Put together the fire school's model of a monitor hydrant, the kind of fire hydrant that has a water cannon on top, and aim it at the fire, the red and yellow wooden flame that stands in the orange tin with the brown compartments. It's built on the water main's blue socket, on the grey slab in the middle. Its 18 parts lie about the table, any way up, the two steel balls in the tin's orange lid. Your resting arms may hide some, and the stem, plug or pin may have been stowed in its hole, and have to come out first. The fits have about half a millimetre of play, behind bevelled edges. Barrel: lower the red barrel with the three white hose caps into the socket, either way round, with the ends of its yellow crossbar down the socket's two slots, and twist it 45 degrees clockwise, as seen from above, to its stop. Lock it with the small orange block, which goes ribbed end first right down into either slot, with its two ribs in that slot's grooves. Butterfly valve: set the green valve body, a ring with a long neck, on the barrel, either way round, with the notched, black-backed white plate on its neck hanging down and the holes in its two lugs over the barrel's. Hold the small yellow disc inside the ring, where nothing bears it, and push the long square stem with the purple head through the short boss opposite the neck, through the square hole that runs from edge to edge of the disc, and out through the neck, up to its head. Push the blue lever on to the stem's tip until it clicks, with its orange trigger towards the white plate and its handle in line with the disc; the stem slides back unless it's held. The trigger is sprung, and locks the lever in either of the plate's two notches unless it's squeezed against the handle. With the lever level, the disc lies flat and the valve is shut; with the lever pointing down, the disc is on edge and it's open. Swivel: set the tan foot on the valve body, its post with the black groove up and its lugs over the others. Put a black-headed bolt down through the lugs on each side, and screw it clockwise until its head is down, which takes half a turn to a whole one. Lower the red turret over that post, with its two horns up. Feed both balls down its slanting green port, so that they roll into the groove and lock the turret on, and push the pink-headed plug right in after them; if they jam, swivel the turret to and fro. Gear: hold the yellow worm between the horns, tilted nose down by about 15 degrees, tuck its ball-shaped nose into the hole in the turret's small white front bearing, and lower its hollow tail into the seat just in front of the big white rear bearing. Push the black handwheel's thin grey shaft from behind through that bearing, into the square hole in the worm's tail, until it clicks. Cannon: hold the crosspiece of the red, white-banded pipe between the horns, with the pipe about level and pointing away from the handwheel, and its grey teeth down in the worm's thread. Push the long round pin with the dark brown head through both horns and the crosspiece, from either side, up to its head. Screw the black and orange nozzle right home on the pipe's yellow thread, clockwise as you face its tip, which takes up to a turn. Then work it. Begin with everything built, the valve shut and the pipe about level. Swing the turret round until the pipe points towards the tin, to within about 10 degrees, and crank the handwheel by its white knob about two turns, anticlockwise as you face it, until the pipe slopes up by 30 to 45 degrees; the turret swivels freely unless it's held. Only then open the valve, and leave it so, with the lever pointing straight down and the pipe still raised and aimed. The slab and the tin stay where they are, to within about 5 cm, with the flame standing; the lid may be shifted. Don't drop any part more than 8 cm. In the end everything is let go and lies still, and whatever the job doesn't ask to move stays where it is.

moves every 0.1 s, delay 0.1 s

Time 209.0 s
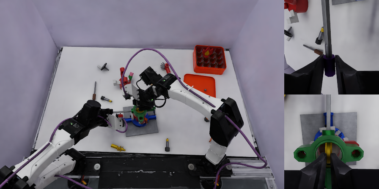C559 R498707354440580492489501599006 L459715351538571559506562422017

L507498502
R499498501 L507498502
R498499501 L506498502
R498499500 L506498502
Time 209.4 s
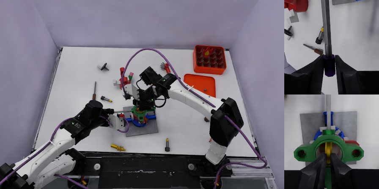C559 R498707354440580492489501599006 L459715351536571560506563422017

R498499500 L506498502
R498499500 L506497502
R498499500 L506497502
R498499500 L506497502
R499499500 L506498502
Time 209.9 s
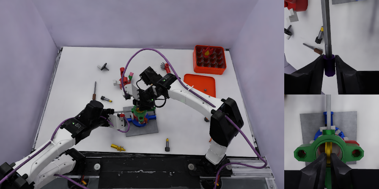C559 R498707354440580492489501599006 L459715351535571560507562422017

L506497502501502498490
L506497502501502498490
L506497502501502497490
L506497501501502497490
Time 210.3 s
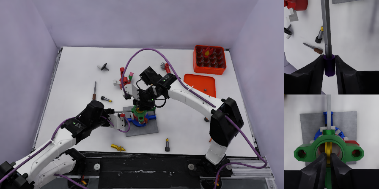C559 R498707354440580492489501599006 L459715351534572561507563422017

L506497501501502497490
L506497501501502497490
L506497501501502498490
L502497501
L499498500501501500490
L499498500
L497500500
L494500500500500501490
R499499500 L492500500
R498499501 L490499500500499502490
L490499499
L491499499
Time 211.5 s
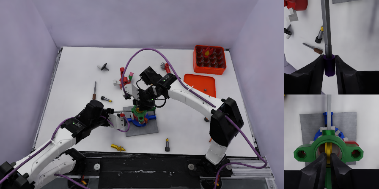C559 R498707354440580492489501599006 L459715351535572560507562422017

L491499499
L491499499
L491499499
L491499499
L493500498
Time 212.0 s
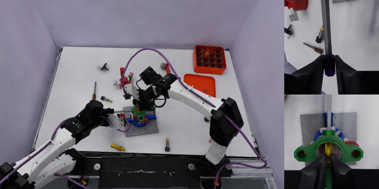C559 R498707354440579492489501599006 L458715351535571561506563422017

L494501498
R502501501 L495502499
R502501501 L496502499
R502501501 L497502499
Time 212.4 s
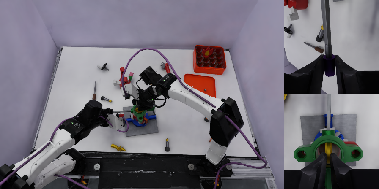C559 R497706354439579492488501599006 L458714351535571561506563423017

R502501501 L497501499
R502501501 L497501499
R502501501 L497501499
R502501500 L498501500
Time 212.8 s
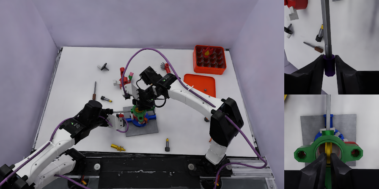C559 R497706354439579492488501599006 L457715351535572560505563422017

R502501500 L498501500
R502501500 L498501501
R502501501 L497501501
R502501501 L498501501
R502501500
R502501500
R502502500
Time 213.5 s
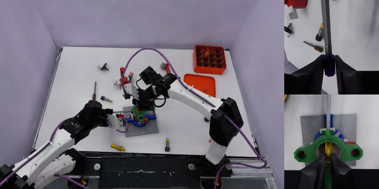C559 R497706354439579492488501599006 L457715351534572561506563422017

R502501500 L500500501
R502501500 L502500502501499500490
R502501500 L504500502
R502501500 L506500503
L507500503
L508499503
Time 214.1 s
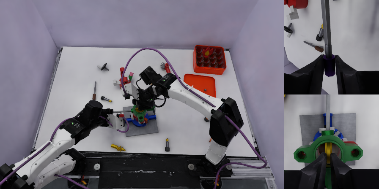C559 R498706354439579492489501599006 L457715351534572561506563423017

L508499502
L509499502501500498490
L508498501
L508498502
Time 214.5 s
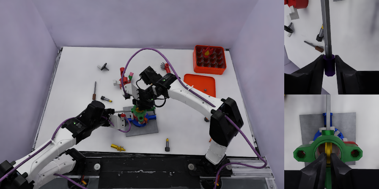C559 R498707354440579492489501599006 L458715351532572562506564423017

L508497502501502497490
L508498501
L508498501501502498490
L508498501
L507498501
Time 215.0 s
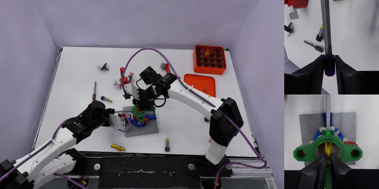C559 R498707355440580492489501599006 L458715351532572562506564423017

L506497501501502498490
R498500499 L506497501501502498490
R498500498 L506498500
R498500499 L505498500
R498500499 L505498500
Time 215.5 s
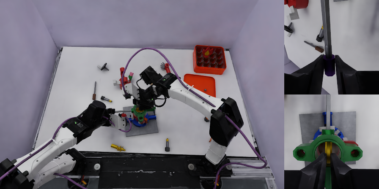C559 R498707355440580492489501599006 L459715352531572562506564423017

R498500499 L505498500
R498500499 L505499500
L505499500
L505499500
L505499500
L505498500
L505498500
L502499499
L499499499500501500490
L496500499
L494500499500500501490
R499499499 L492500498
R500497500 L490499498500499501490
R500497500 L490499498
R500497500 L491500498
R501498500 L492500499
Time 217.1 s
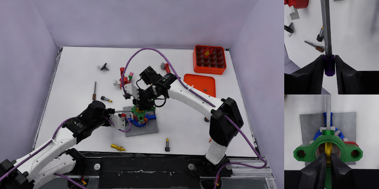C559 R498707354440580492489501599006 L458715352531572562506564423017

R501498501 L492500499
R501498501 L492500499
R501497501 L492500499
R501498501 L493500498
R501498501 L494501498
R502498501 L495502499
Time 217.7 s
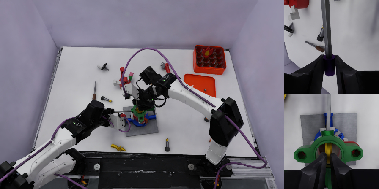C559 R498707354439579492488502599006 L458714351532571562505564423017

R502498501 L495503499
R502498501 L495504499
R502498501 L495504500
R502498501 L495504500
R502498501 L496504499
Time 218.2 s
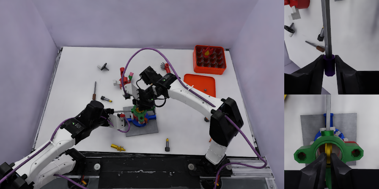C559 R498707354439579492488502599006 L458714351533571562505564424017

R502498501 L496504499
R502499501 L497503499
R502498501 L497503499
R501498501 L497502500
R501499501 L498502500
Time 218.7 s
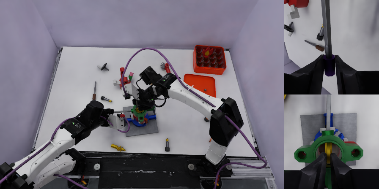C559 R498707354439579492488502599006 L457714351532572562505564423017

R501499501 L498502500
R501499501 L499502500
R501499501
hold
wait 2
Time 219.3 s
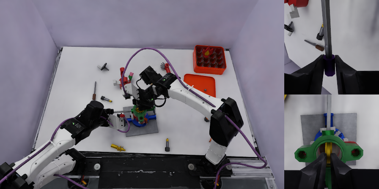C559 R498706354440579491488502599006 L457715351532572562505564423017

R501498501
R501496500 L499501500500499500490
R501496500 L500500501
R500497500 L501500501
L504500501
L505499501
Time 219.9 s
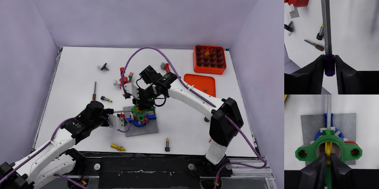C559 R498705354440579492488501599006 L457715351531572562506564423017

L507498501
L508497501
R500501501 L507496501
R500502500 L506496500
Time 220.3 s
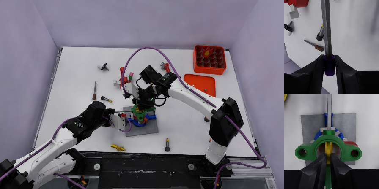C559 R498705354440579492488501599006 L458715352530572563507564424017

R500503500 L506495500
R500504500 L506496500
R500505501 L506496500
R500506501 L507495500
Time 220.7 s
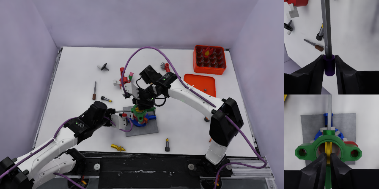C559 R498705354440579492488501599006 L458716352529572563508564424017

R500507500 L507495499
R500508500 L508495499
R501509499 L508494499
R501509499 L509494499500503499490
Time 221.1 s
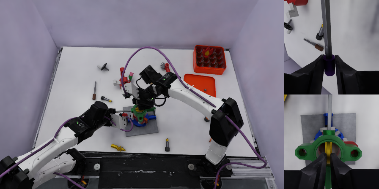C559 R498705354440579492488501599006 L458716352528572564508564424017

R501508500 L510494499500503499490
R501506500 L510494499500504499490
R501505500 L509494499500504499490
R500504499 L509494499500504499490
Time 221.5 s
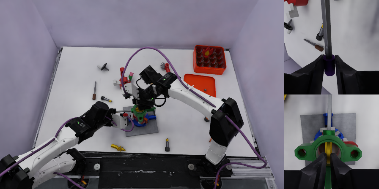C559 R498705354440579492488501599006 L459716352528572564508565424017

R500504499 L509494499500504499490
R500504499 L509494499500504499490
R501504500 L507494499499503499490
R500503500 L506495499500503499490
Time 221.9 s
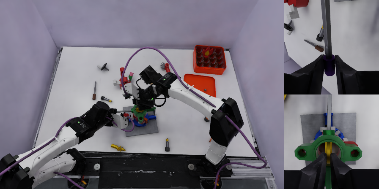C559 R498706354440579492488501599006 L460716352528572564508565424017

R500503500 L505495499500503499490
R500503500 L505496499500503498490
R500503500 L505496499
R500503501 L505497500
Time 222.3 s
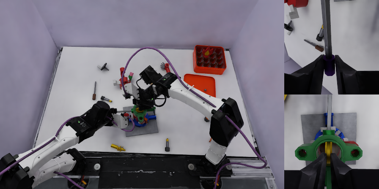C559 R498706354440579492488502599006 L460715352527573563507564423017

R499503501 L505497500
R500503501 L505497500
R499503501 L505497500
R499503501 L505497500
R499502501 L505498500
